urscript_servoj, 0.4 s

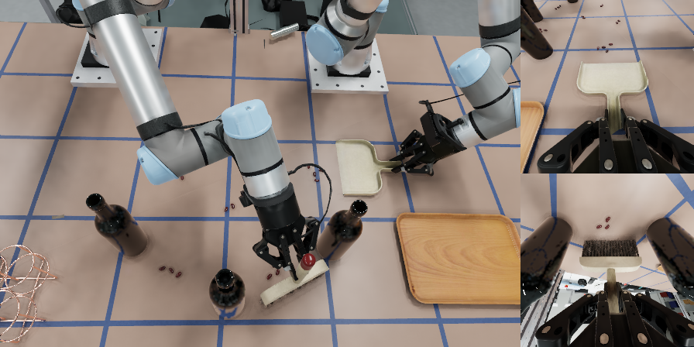R joints 117 -47 82 -173 -90 178, 717 148 154, 63 33 -71, -46 89 1, 20. L joints -42 -106 -127 -64 67 143, 398 458 20, 1 -57 -82, -100 0 -1, 27. Camera 872 47 801, -49 4 -87, 1 100 4
servoj([2.0432, -0.8147, 1.4399, -3.0130, -1.5709, 3.1131]) # right
rq_move(196) # right
servoj([-0.7375, -1.8555, -2.2153, -1.1087, 1.1669, 2.5017]) # left
rq_move(178) # left

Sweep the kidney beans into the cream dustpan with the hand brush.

servoj([2.0422, -0.7978, 1.4191, -3.0101, -1.5692, 3.1148]) # right
rq_move(255) # right
rq_move(255) # left
